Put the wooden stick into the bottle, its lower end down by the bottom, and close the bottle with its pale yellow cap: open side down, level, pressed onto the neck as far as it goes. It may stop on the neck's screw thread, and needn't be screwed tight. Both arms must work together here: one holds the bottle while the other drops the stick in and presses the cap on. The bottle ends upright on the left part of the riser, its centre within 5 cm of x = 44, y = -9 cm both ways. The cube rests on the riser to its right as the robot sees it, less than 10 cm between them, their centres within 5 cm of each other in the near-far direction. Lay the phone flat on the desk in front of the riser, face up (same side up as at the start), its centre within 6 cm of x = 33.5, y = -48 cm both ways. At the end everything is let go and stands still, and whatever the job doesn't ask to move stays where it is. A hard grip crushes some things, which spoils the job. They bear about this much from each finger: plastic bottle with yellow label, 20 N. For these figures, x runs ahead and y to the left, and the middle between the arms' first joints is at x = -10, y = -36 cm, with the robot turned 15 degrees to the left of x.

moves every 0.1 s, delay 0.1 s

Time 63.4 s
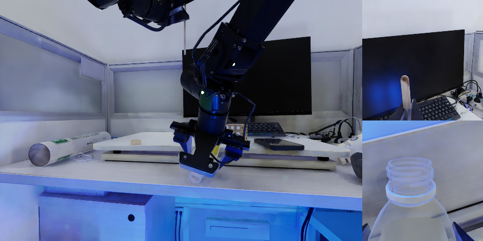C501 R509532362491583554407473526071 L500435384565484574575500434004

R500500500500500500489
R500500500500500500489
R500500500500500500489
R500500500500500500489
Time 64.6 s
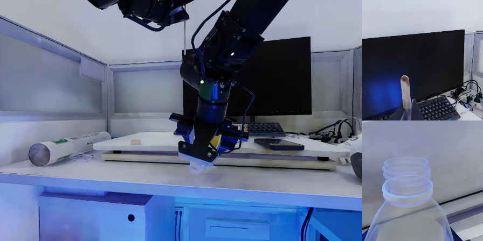C501 R508526363490583555408472526058 L500435384565484574575500434004

R502493498
R501496499
R501497500
R501497500
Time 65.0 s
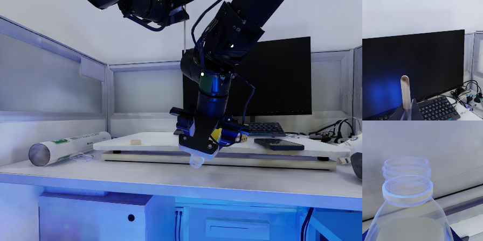C501 R509524363491584554407473526058 L500435384565484574575500434004

R501497500
R500497500
hold
hold
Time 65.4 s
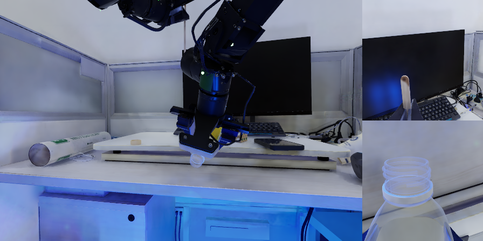C501 R509523363491584554407473526058 L500435384565484574575500434004

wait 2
R500498501499502502500
R500496501499503505500
R500491502497505511500
R499487503495507516500
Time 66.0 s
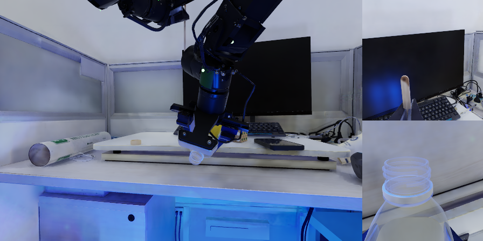C501 R509522363489584554409469528058 L500435384565484574575500434004

R499485504494508519500
R498485503494509519500
R497486503494509520500
R497485503493509520500
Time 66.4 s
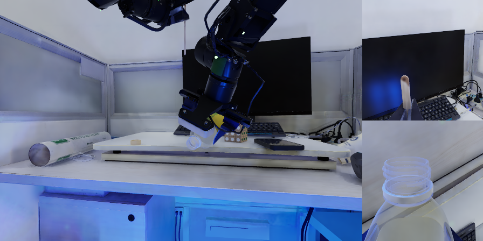C501 R509516365476583550421453540058 L500435384565484574575500434004

R497484503494508520500
R497484504494508520500
R496484504494508520500
R496483504494509521500
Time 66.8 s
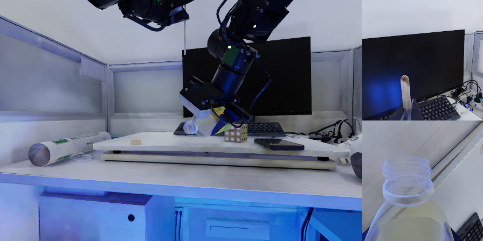C501 R508510366462579548439440552058 L500435384565484574575500434004

R495483505494509521500
R494484506494508521500
R492487507494508521500
R491487507495508521500
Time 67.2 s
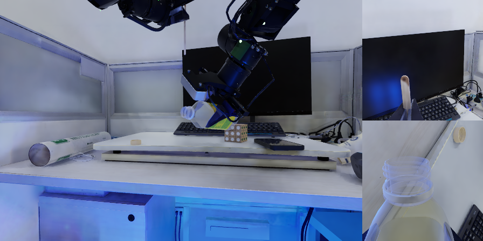C501 R507504368449572547462432562058 L500435384565484574575500434004

R492488507494508521500
R492489507494508522500
R491488507494508522500
R492488508494508521500
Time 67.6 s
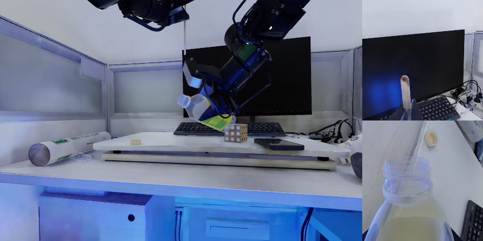C501 R505500371438561549486430570058 L500435384565484574575500434004

R492487508494508521500
R492489507494508521500
R492490507494508521500
R492489508494508521500
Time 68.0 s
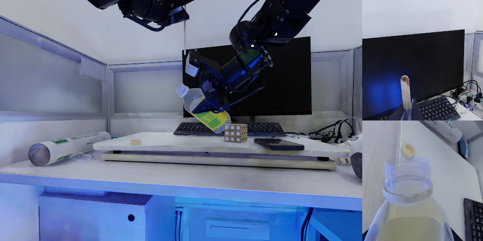C501 R502495374430548553511434574058 L500435384565484574575500434004

R493489509494508522500
R493490508494508521500
R494490508494508521500
R494489509494508521500
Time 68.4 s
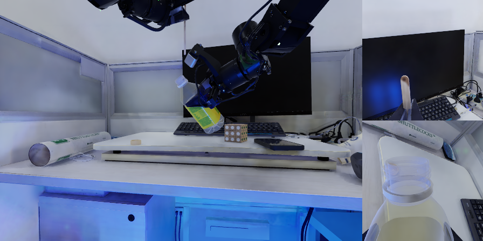C501 R500491377427534559535445576058 L500435384565484574575500434004

R494489509494508521500
R493489508494508521500
R494489508494508521500
R495490509494508521500
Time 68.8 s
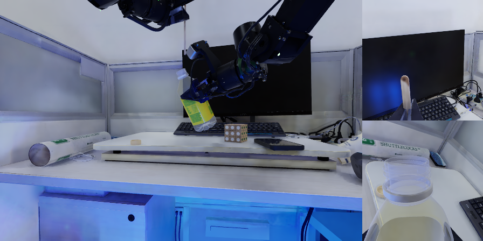C501 R499487380426520564555462575058 L500435384565484574575500434004

R495489509494509521500
R495488508494509521500
R495487507495509520500
R496487507495508520500
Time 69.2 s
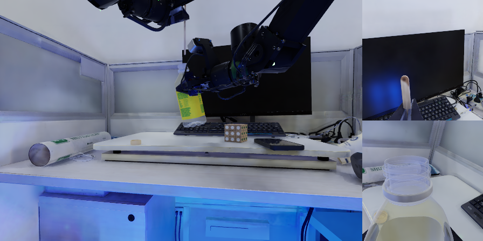C501 R497482383430508571569483570058 L500435384565484574575500434004

R497490505496507516500
R499493504497505512500
R500496503499503507500
R500499502499501503500
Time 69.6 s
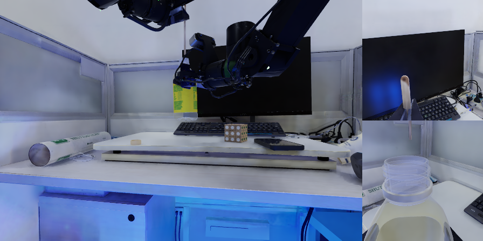C501 R496478385435500576576498565058 L500435384565484574575500434004

hold
hold
hold
hold
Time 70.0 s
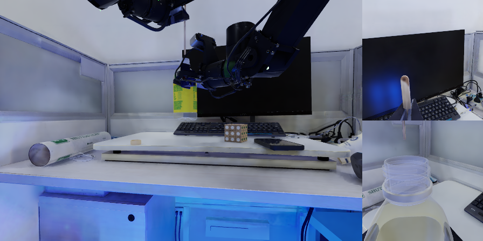C501 R496478385435500576576500565058 L500435384565484574575500434004

L500507500
L500514500
L501526501
L500531501
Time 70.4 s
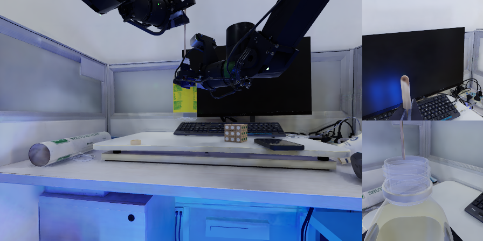C501 R496478385435500576576500565058 L500438384565484574575500434004

L500527501
L500524502
L500520501
L500520501
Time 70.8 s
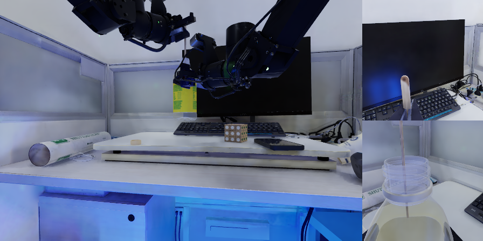C501 R496478385435499576576500565058 L500448383565484574575500434004

L500518501
L500514502
L499511502
L499511501
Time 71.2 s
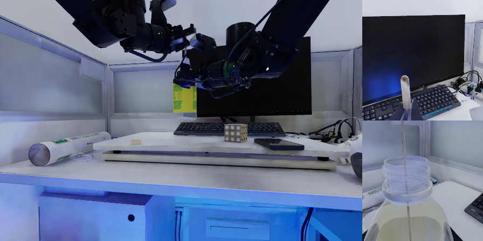C501 R496478385435499576576500565058 L501453383565484574575500434004

L500511501
L500512501
L500512501
L500510501
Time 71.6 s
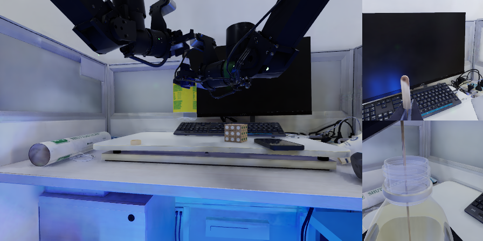C501 R496478385435499576576500565058 L500456383565484574575500434004

L500507501
L500505501
L500504501
L500504501
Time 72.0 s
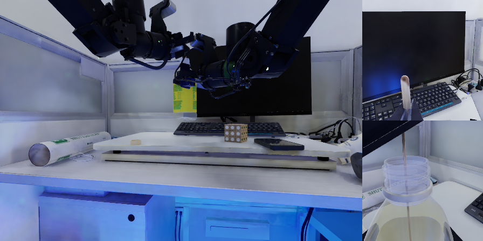C501 R496478385435499576576500565058 L500457383565483574575500434004

L500504501
L500503500
hold
hold
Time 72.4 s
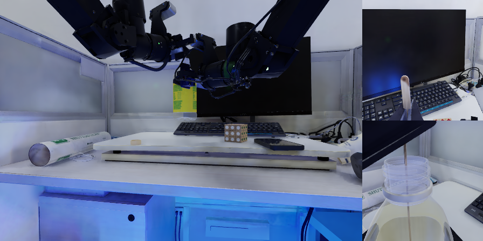C501 R496478385435499576576500565058 L500458384565484575575500434004

hold
hold
L500500500500500499540
L500500500500500499540
L500500500499500500532
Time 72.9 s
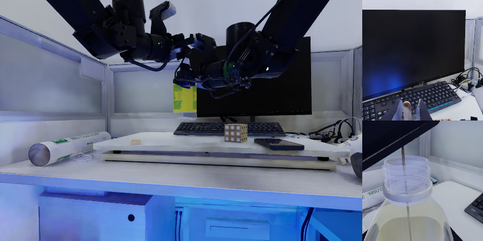C501 R496478385435499576576500565058 L500458384565484574575500434026

L500500500499500500512
hold
hold
hold
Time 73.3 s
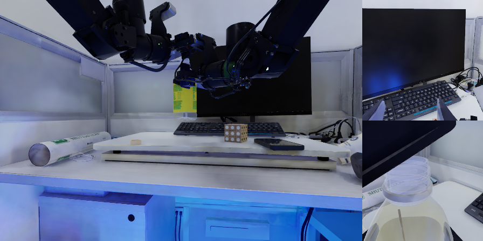C501 R496478385435499576576500565058 L500458384565484574575499434048

hold
L491498498
L481497496
L470498497499498501500
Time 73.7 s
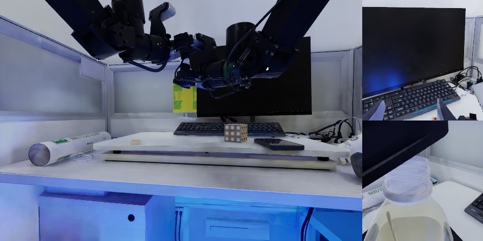C501 R496478385435499576576500565058 L499459383565485574575499434048

L463499498498496502500
L463501498498495502500
L464505501496493503500
L464508504494491504500
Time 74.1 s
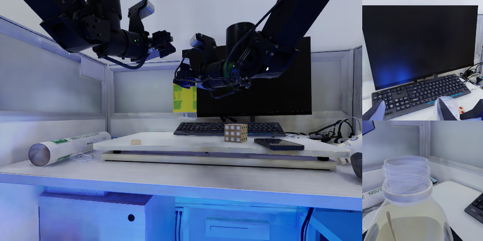C501 R496478385435499576576500565058 L485459383561489579579499439048

L463509506493490505500
L474507505495493504500
L475513505495493504500
L472519504494491504500
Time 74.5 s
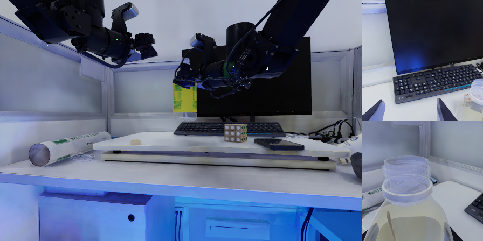C501 R496478385435499576576500565058 L473461384553497585585498447048

L471518504495491504500
L479524504496491503500
L489532502496492503500
L493537501497492502500
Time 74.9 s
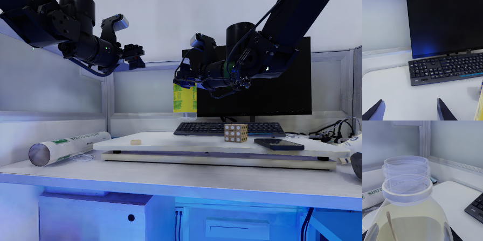C501 R496478385435499576576500565058 L465470385544505590590498456048

L495539501497493502500
L496537502498493502500
L497536502498493501500
L498524501499495501500
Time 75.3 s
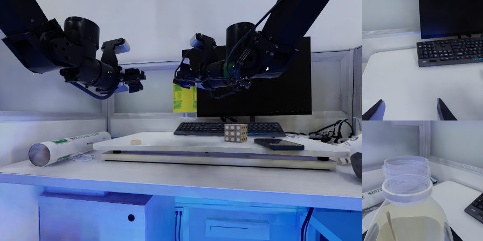C501 R496478385435499576576500565058 L463485385536512593593498464048

L497524500499495501500
L497529501499494501500
L497539501497493501500
L497526500498495500500
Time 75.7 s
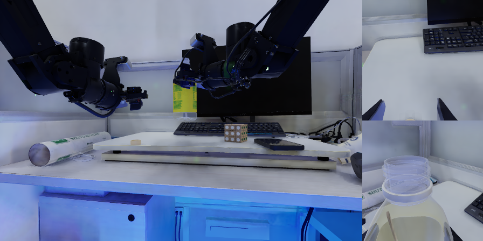C501 R496478385435499576576500565058 L462496385529515594596499471048

L497522500499495500500
L497522501500495500500
L498527500498495501500
L498521500499496501500
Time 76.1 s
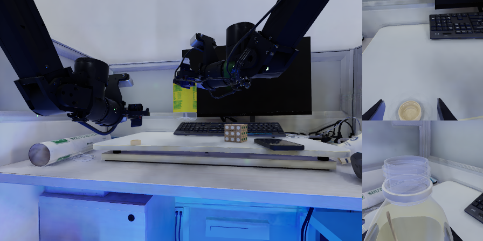C501 R496478385435499576576500565058 L462506385524518595597499476048

L498516500500497500500
L498511500
L498510499500498500500
L498508500500497500500
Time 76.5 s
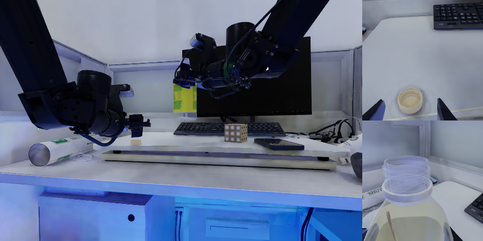C501 R496478385435499576576500565058 L461512385521519596598499479048

L499510499
L499509499499498500500
L499509500
L499510500499498501500
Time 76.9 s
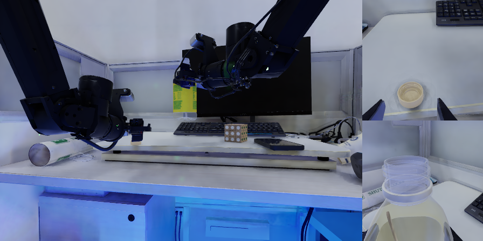C501 R496478385435499576576500565058 L461515385519520596598499481048

L499507500
hold
hold
hold
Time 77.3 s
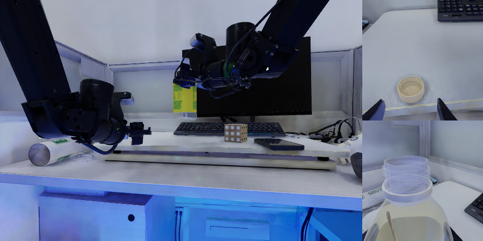C501 R496478385435499576576500565058 L461516385518521596598500482048

hold
hold
hold
hold
L500503504
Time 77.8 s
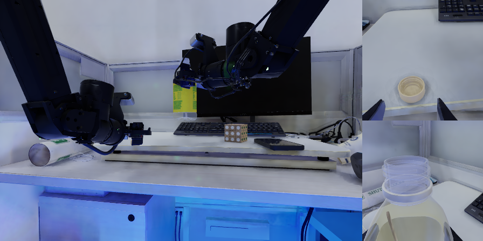C501 R496478385435499576576500565058 L461517385517521596598500482048

L500506508
L500508512
L500507513
L500506512
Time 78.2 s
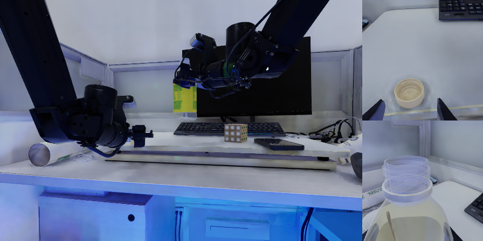C501 R496478385435499576576500565058 L461519388517520597599500483048

L501506509
L501506507
L501504504
L501504504
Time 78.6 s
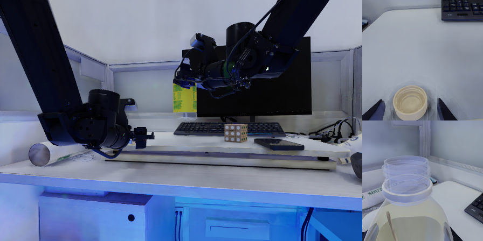C501 R496478385435499576576500565058 L461520392516520597599500483048

L501503506
L501504507
L501504506
L500504503
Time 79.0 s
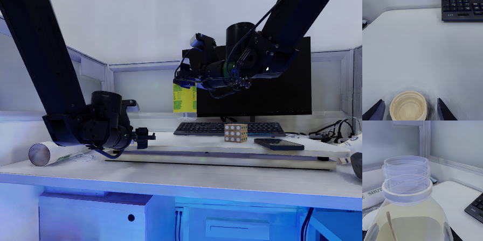C501 R496478385435499576576500565058 L462521394516520597599500483048

L500503501
L500502500
hold
hold
hold
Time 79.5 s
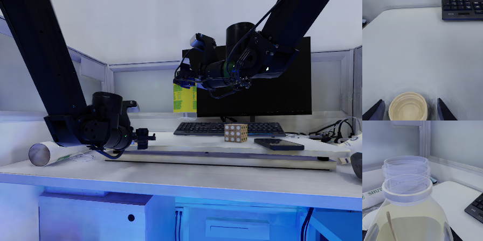C501 R496478385435499576576500565058 L462521395517520597599500483048

hold
hold
hold
hold
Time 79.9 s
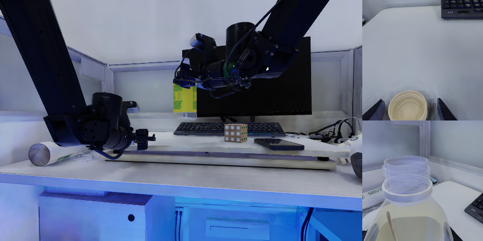C501 R496478385435499576576500565058 L462521395517521596598500483048

L500500500501500500460
L500500500500500500460
L500499500501500499466
L500500500500500500470
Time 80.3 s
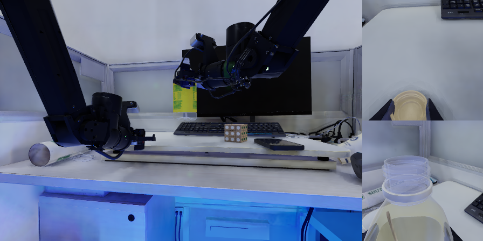C501 R496478385435499576576500565058 L462521395517521596598500483031

L500500500500500500470
L500500500500500500470
L499493499
L499485498501501499490
L497474497503506498490
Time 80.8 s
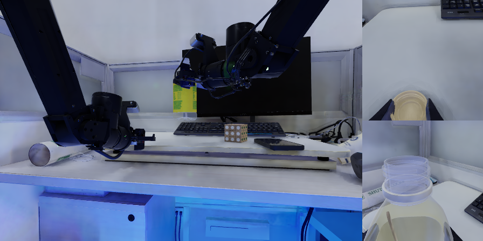C501 R496478385435499576576500565058 L462521395517521596598500482031

L496465498504510497490
L494466499506514497490
L496469499507517496490
L496471498507519496490
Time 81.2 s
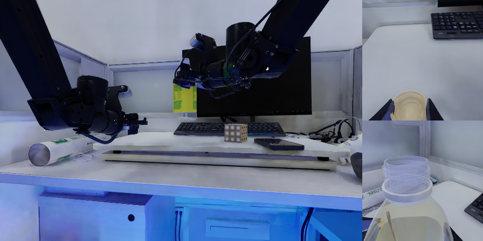C501 R496478385435499576576500565058 L459509395531514594595497470031

L497468498508520496490
L497466498509520495490
L497466498508520495490
L497466497508520495490
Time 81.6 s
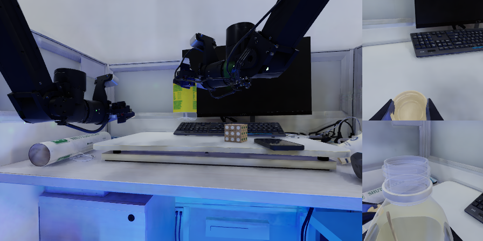C501 R496478385435499576576500565058 L456500395553504585585495447031

L497466497508520495490
L497467497508520495490
L496472497507520495490
L496474497506520495490
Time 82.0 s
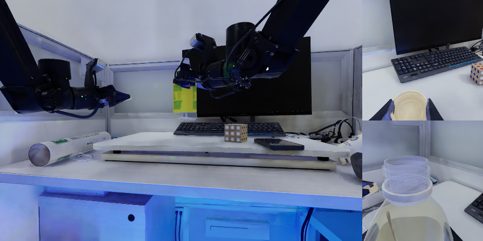C501 R496478385435499576576500565058 L454487395572491569569497428031

L495474496506519495490
L496480497504514496490
L498486497502510497490
R493502503 L500493498516502508490
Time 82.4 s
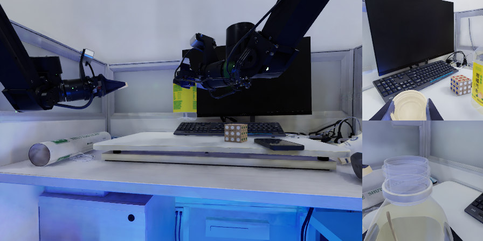C501 R496478385435499576576500565058 L451478395584481552552500415031

R487504506500499500500 L501498499532495518490
R476508511500497500500 L500500501542490523490
R471510515500496500500 L499500501545489525490
R475510512500497500500 L499500501537490520490
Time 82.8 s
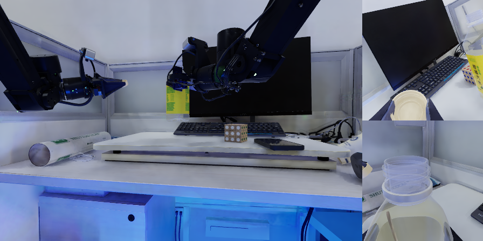C501 R489480389434498575575500566058 L452477394586480548551542425031

R474511512499497500500 L500500501536490520490
R471510515500497500500 L499499501539490522490
R473510513499497499500 L499499502536490520490
R473511513499497499500 L500499501536490520490
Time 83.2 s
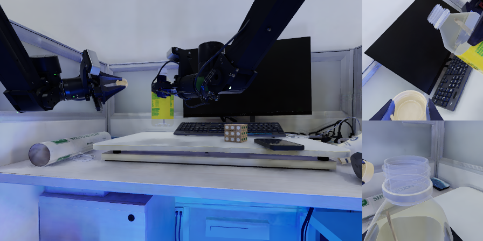C501 R478483394430498572572500570058 L452478394586480548541583461031

R471510515500497499500 L500499501539490522490
R473511513499497499500 L500499501536491520490
R474515512499497499500 L500499501541489522490
R474516513499497499500 L500499501548487526490
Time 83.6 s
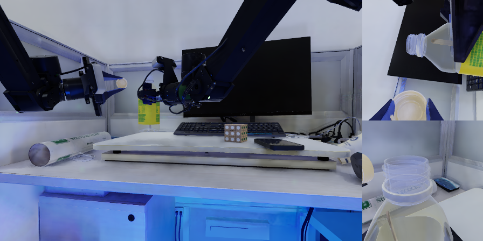C501 R467487399427498569569500573058 L452478394586480547518598509031

R479521510 L500499501554486530490
R485523507 L499500502555485531490
R492516505 L499500502555485531490
R496511503 L500500502555486530490
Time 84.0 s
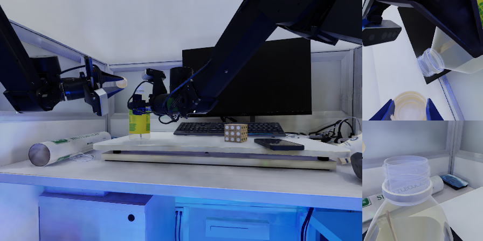C501 R460495403426499567567500574058 L452478394586480547479570568031

R498503502 L500500502552487528490
R499501501 L500500502548487526490
L505500504530492516490
L510500507513496507490
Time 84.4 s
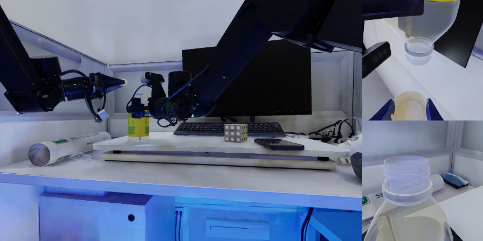C501 R459496404426499567567500574058 L452478395586480546454509589031

L514501511503498502490
L516501512
L513502511
L510501509
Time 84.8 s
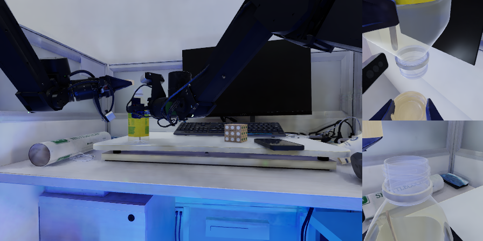C501 R459496404426499567567500574058 L457479397587481546453499588031

L507501508
L505500507
L505501506
L506501506
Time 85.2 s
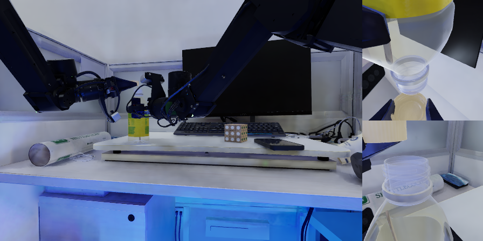C501 R459496404426499567567500574058 L460479399587481546453499588031

L507501507
L506500507
L503500505
L501500504
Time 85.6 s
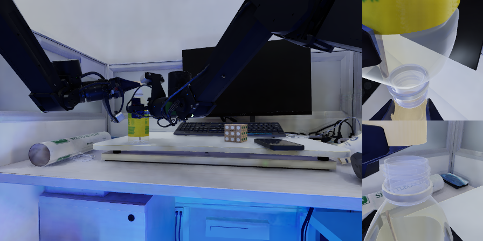C501 R459496404426499567567500574058 L462479400587481546453499588031

L500500503
L500500503
L500500503
L500500503
hold
